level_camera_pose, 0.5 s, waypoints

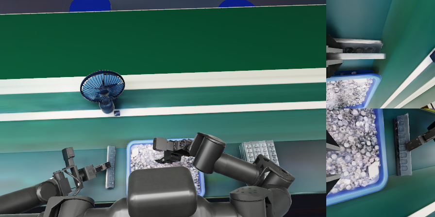R -13 1131 255, -60 80 3, 5 0 100, 37. L -245 1172 215, 68 59 44, 65 -76 2, 10. Camera 1214, 1 92 39, 100 -1 0
R497783314440580503505500600037 L439793304568559544565424502010

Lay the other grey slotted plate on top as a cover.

R497783314440580503505500600038 L439794304568558544564424502025
